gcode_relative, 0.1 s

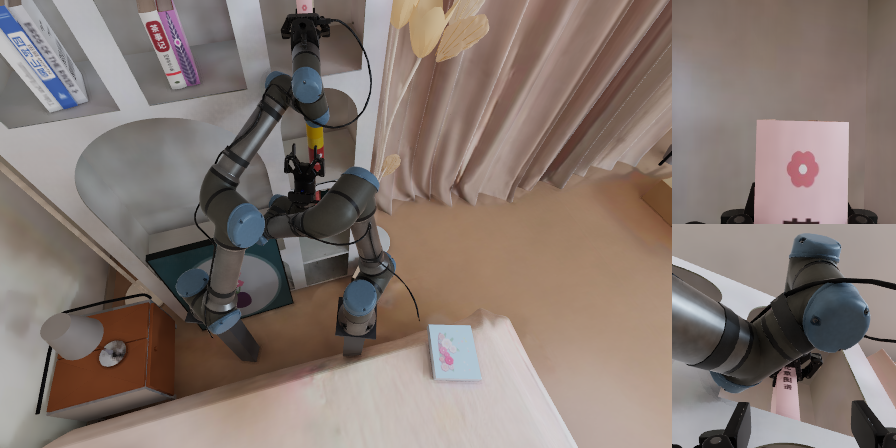R 352 -85 1386, 32 -2 95, -4 -100 0, 68. L 581 -79 1693, 98 13 17, 13 -99 3, 44. Camera -476 -264 2142, 57 5 -82, 9 -100 0

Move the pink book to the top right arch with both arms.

T1 G91 G1 X0.0 Y0.0 Z0.0 A0.0 B0.0 C0.0 S67.6
T2 G91 G1 X0.4 Y0.0 Z-0.6 A0.0 B0.0 C0.0 S66.2
